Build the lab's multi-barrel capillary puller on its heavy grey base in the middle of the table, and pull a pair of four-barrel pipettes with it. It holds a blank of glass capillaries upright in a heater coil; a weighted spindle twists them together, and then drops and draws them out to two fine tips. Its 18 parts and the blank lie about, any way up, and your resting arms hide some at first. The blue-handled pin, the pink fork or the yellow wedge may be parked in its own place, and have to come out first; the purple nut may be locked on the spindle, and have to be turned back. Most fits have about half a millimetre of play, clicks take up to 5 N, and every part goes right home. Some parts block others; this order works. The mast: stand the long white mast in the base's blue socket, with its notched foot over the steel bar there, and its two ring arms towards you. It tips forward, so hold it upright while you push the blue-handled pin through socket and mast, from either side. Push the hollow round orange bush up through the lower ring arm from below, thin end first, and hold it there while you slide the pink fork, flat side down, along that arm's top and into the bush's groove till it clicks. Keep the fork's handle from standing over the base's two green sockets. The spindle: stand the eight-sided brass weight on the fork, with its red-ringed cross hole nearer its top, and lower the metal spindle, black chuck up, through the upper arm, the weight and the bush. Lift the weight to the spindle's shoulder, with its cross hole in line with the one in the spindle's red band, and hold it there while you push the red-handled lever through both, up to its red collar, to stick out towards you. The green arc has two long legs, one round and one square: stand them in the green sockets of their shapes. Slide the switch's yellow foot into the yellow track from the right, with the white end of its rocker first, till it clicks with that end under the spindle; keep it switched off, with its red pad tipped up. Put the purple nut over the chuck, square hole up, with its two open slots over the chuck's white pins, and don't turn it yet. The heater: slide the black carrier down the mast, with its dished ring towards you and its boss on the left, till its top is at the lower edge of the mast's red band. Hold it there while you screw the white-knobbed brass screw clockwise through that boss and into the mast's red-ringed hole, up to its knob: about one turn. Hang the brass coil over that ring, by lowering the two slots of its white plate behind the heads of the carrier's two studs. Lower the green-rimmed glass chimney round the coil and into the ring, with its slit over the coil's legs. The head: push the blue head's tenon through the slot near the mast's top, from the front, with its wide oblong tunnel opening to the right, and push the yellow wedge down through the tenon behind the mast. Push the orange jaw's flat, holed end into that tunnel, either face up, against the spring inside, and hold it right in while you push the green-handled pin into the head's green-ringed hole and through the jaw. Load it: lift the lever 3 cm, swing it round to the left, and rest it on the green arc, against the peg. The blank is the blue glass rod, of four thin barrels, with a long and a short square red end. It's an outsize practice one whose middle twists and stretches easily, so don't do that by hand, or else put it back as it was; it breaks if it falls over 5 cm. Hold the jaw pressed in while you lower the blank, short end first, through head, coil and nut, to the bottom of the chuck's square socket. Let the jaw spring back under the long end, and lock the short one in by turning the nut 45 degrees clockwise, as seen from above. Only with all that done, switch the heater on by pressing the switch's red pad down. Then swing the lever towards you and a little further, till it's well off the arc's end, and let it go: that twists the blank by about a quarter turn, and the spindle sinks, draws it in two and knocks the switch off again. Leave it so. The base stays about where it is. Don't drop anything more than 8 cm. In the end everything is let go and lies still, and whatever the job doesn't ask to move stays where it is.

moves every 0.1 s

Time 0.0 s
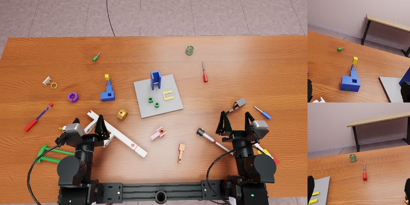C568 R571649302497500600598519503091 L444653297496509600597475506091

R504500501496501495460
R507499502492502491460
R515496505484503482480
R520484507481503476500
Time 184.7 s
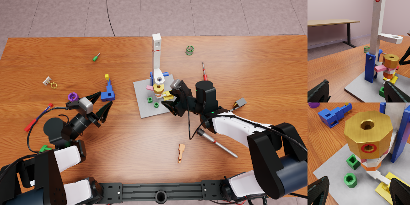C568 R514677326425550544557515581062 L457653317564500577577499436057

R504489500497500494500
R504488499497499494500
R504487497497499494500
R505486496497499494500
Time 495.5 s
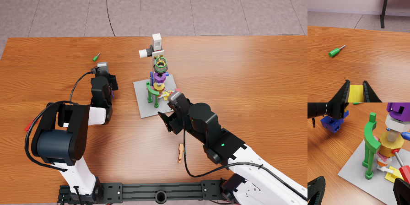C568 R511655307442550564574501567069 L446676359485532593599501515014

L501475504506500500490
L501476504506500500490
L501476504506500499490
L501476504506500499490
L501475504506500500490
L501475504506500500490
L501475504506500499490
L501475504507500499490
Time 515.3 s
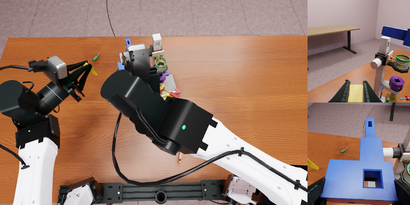C568 R486602314472543586596510526060 L454610325564500577576499436014

R555481476501500498490
R555511475498500493490
R549527478496500491490
R536530485496500491490
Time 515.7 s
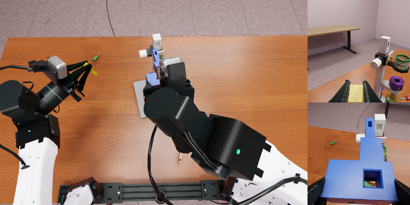C568 R505605305476547585597504526060 L454610325564500577576499436014

R527527491496500493490
R513524503498500497490
R504523511
R495515521
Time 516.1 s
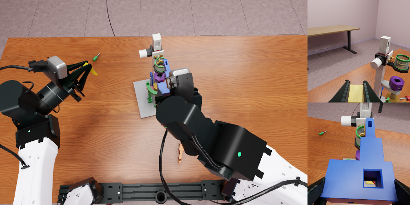C568 R511615306480550584597500523060 L454610325564500577576499436014

R491509526
R488503529
R486504529499496499490
R487500519499496500490
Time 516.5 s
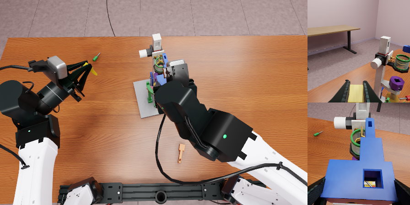C568 R510619315482551584597498523060 L454610325564500577576499436014

R490494510500496501490
R491487505501497503490
R492485504502498504490
R493485505502498504490
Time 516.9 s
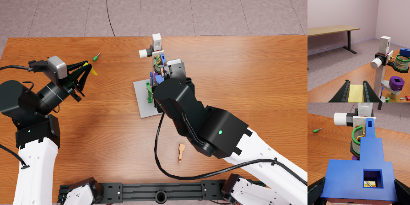C568 R509620315481553583597497524060 L454610325564500577576499436014

R493485505502498504490
R493485505502498504490
R493485504502498504490
R493485504502498505490
R493486504502499504490
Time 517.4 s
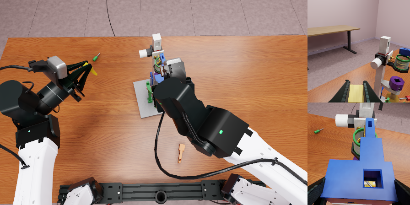C568 R509620315480552583597497525060 L454610325564500577576499436014

R494487504502499504490
R495487504502499503490
R495488503502499503490
R495488503502499503490
R495488503502499503490
R495488503501499503490
R495488503501499504490
R495488503502499504490
R495489503501500503490
R495489503501500503490
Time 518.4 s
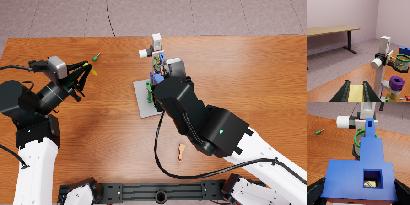C568 R509619316479552583597498525060 L454610325564500577576499436014

R496489503501500503490
R496489503501499503490
R496489503501499503490
R496490502501499503490
R496489502501500503490
R496490502501500503490
R495486505503500504490
R494483508504500505490
R493484512503500505490
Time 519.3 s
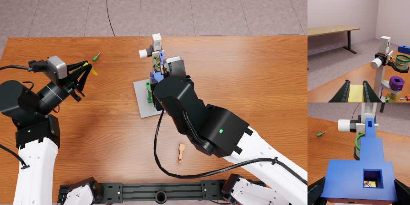C568 R508618317479551584597499525060 L454610325564500577576499436014

R494487515502500504490
R492488516502500503490
R491488516502499503490
R492488514502499503490
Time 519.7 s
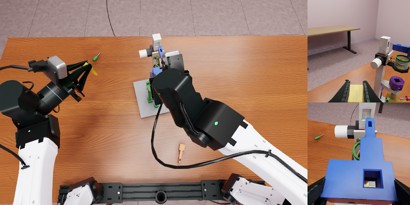C568 R507618321480550584597499523060 L454610325564500577576499436014

R493489512502498502490
R495493507501498502490
R496496504500498501490
R496495502
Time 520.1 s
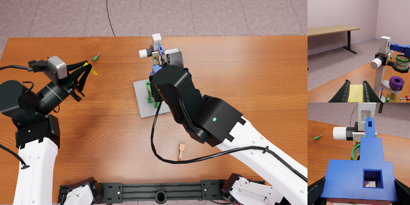C568 R507619322480551584597499524060 L454610325564500577576499436014

R496495502
R496495502
R496495502
R496495502
R496495502
R496495502
R497494502
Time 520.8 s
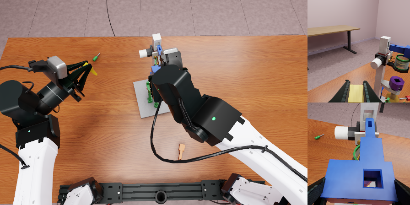C568 R507619322479551583597499525060 L454610325564500577576499436014

R498494502
R499495501
R500498501
hold
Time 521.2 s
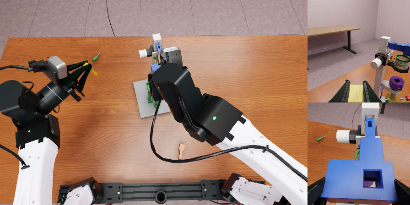C568 R506618323478550584597500525060 L454610325564500577576499436014

hold
R499500502
R499500504
R498499506
R498498508
R498498506
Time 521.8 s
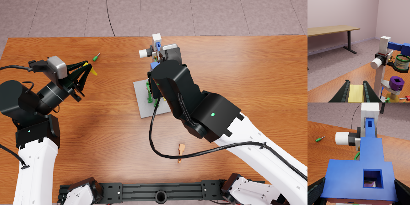C568 R506618325479551584597500525060 L454610325564500577576499436014

R498499506
R498500507
R498500509
R498500509
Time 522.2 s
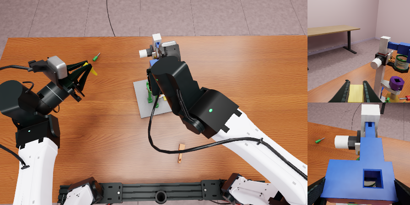C568 R505618327478551584597500525060 L454610325564500577576499436014

R498499509
R498500508
R498500508
R498500508
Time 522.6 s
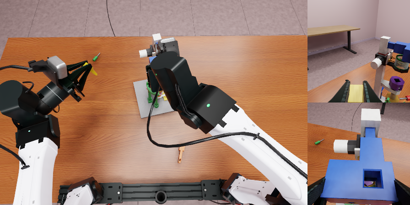C568 R505617330478551584597500525060 L454610325564500577576499436014

R498500508
R498500508
R498500509
R498500508
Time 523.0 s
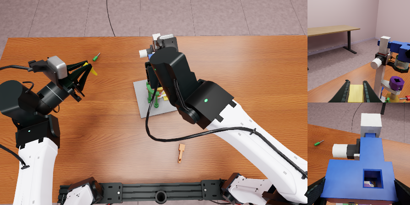C568 R504617332478551583597500525060 L454610325564500577576499436014

R498500509
R498500509
R498500507
R499500505500501500490
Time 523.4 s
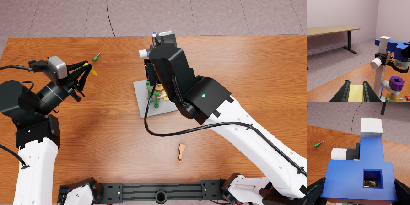C568 R504617334478551583597500525060 L454610325564500577576499436014

R499500505
R500500504
R501500503
R501500500
R500500499
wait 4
R500501497
R499501496499500500490
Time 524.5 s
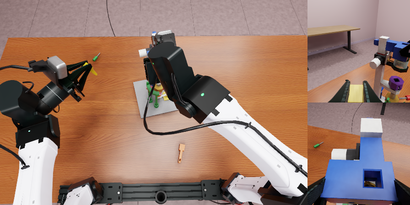C568 R503617335478551583597500525060 L454610325564500577576499436014

R500501496499500500532
R501501497500500500532
R500501497500500500525
R500501497
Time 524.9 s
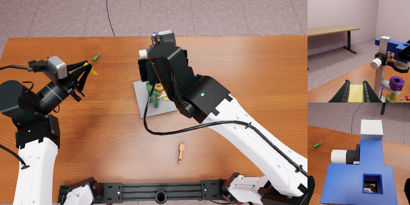C568 R503617335478551583597500525091 L454610325564500577576499436014

R501501497
R501501497
R504495487
R506489477
R509481470500500502500
R509473469501500504500
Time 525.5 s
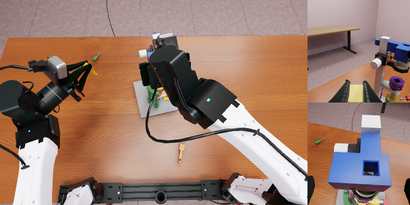C568 R505615329478552583597500526091 L454610325564500577576499436014

R509476479499498507500
R506481487497495509500
R504487492493492511500
R505490493491489512500
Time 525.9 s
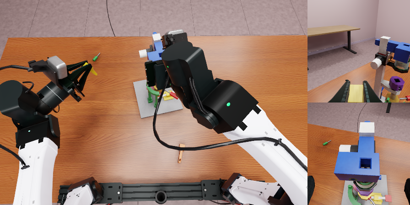C568 R508609326472552580595507529091 L454610325564500577576499436014

R504485489490487515500 L501496510498497499490
R502480484490484517500 L502492520496494498490
R500476483490482520500 L504485537493488497490
R499475485490481522500 L506482549491484496490
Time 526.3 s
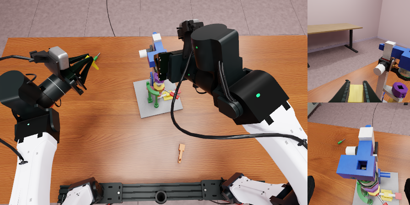C568 R511602326456553572590524537091 L456607331561503579579495439014

R497485499489481522500 L510481559488477496490
R494494512488482521500 L511481565487472496490
R496503524488482520500 L515482562487468498490
R497508531487481521500 L515485558487465499490
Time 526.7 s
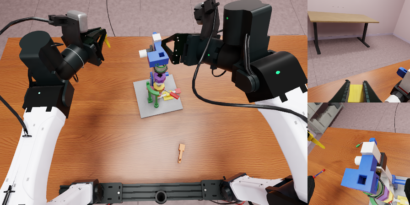C568 R515599334438548562578545543091 L465600348545515588589485457014

R509506533488480523500 L517487547489464501490
R517500533490479526500 L518487538491463503490
R525497526493479526500 L520488525493463505490
R528497519494479525500 L521487516495464507490
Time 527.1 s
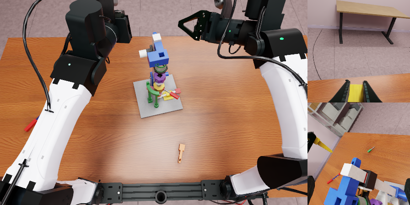C568 R525601350422537551561564546091 L478596358518527594598487485014

R523496508495481521500 L517488505497466508490
R519494502497483518500 L515488499500468508490
R507493495499487513500 L511489494501472508490
R499494492499490509500 L511491492502476507490
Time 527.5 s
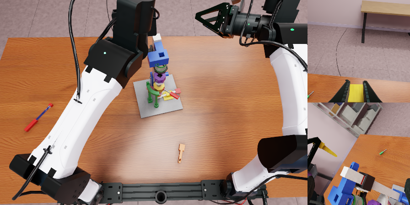C568 R533599354413525542546573551091 L488591357492530595599496509014

R495498490498492505500 L512495496502482505490
R496501493497494504500 L517499500502487503490
R497502495498496503500 L521504503500491502490
R497503496497496502500 L524508505499494502490
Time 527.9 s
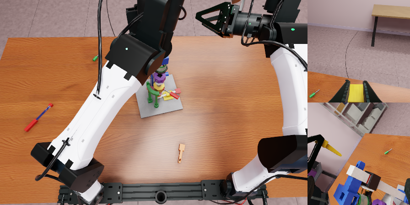C568 R533598353411523540543574552091 L494589357482528594598499519014

R498504496497497502500 L523513504500495501490
R498504497498497502500 L520517502500496501490
R498504497498497502500 L514520501500497501490
R498505497498497502500 L509523501
